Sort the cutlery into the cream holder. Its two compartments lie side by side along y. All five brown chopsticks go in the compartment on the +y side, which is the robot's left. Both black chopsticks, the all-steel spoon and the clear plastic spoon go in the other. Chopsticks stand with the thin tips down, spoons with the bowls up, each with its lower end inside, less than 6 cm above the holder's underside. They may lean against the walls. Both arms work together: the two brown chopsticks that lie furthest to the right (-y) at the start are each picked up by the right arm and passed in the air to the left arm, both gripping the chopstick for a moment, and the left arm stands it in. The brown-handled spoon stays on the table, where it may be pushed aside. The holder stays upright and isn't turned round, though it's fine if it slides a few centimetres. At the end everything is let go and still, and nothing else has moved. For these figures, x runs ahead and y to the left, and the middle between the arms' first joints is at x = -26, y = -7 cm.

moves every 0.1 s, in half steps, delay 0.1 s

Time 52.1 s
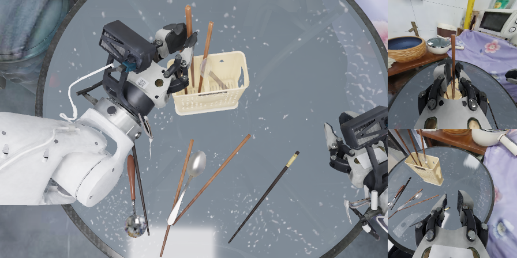C577 R559684299463551578589495545025e631619197 L496664324563507578578488438006e406600266

L496572502
L498570500
L500568498
L500570498
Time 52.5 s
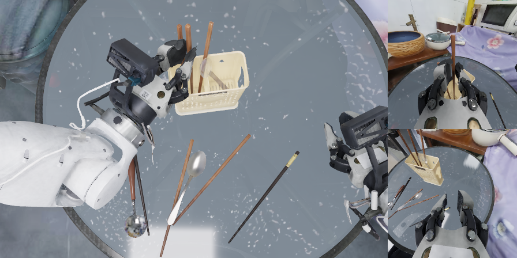C577 R559684299463551578589495545025e631619197 L495679325562507578578488439006e409612267

L500556498
L500544500e504542494
L500538500e501542492
L494534500
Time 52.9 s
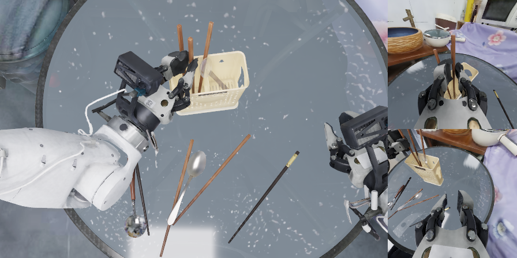C577 R559684299463551578589495545025e631619197 L495688325562507578578488439006e411619267

L496520500
L502504500502500500514
L502500500502500500510
L500498500500500498507
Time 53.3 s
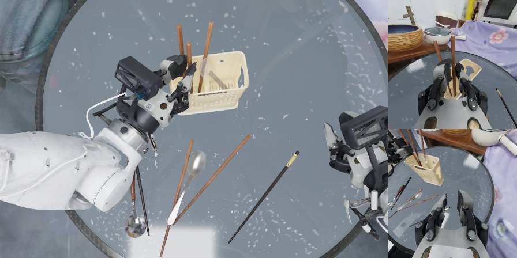C577 R559684299463551578589495545025e631619197 L495690325562507578578488439015e411621266

hold
L487494489496500502500
L476490478494500506500
L454488473489500513500
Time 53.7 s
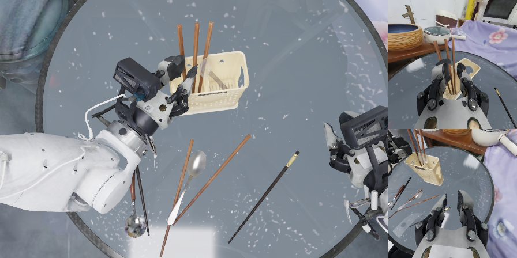C577 R559684299463551578589495545025e631619197 L493689322562510578579488439015e408618266

L440490468485500517500
L446488476489500515500
L444492480487500515500
L434496481485500517500e441450462
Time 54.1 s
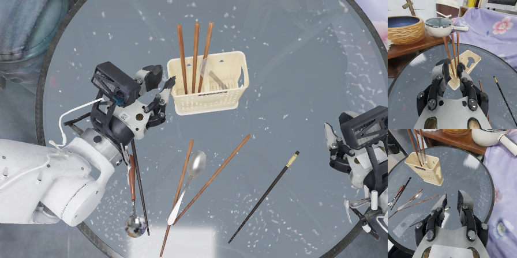C577 R559684299463551578589495545025e631619197 L482688317560525576579491440015e399608261

L426494481485500517500e439450452
L426494481485500515508
L431494483487500515508
L437496484489500513506
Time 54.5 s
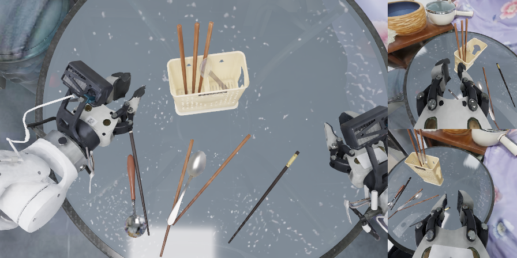C577 R559684299463551578589495545025e631619197 L468688312557540572580495440021e390598254

L455496489493500509500
L465496488494500506500
L471496486494500506500e474486466
L471498488494500506500e476488466
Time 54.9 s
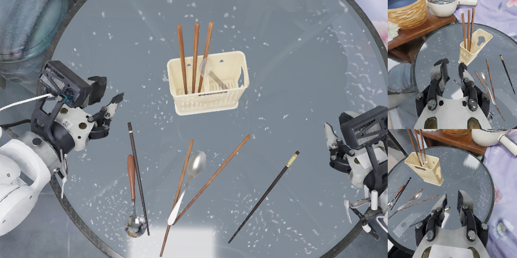C577 R559684299463551578589495545025e631619197 L460688309555547569579497439023e385592248

L477496492
L481496491496500502500
L485498491
L485498493496500502500
